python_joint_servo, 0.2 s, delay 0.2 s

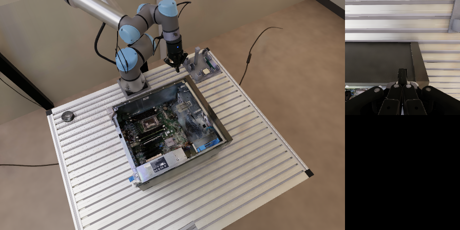R joints 118 -135 141 -111 -98 28, 182 209 202, 28 -1 -96, 4 100 0, 0. Camera 769 -145 997, -41 22 -89, 48 88 0
arm.servo_j([2.062, -2.348, 2.465, -1.939, -1.708, 0.494])
arm.gripper.move(0.000)

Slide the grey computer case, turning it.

arm.servo_j([2.030, -2.233, 2.630, -2.222, -1.699, 0.461])
